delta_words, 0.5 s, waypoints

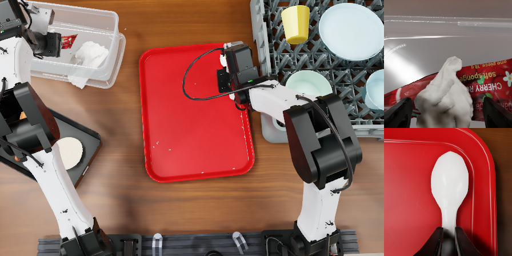R 119 873 442, -10 80 60, 99 1 15, 12. L -420 855 534, -3 84 54, 99 11 -11, 61. Camera 891, 1 95 30, 100 -1 0

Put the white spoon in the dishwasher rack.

R left 3 up 99 away 11 tipaway 10 tipleft 4 close 12 L left 3 up 53 away 5 tipaway 5 tipleft 2 open 1
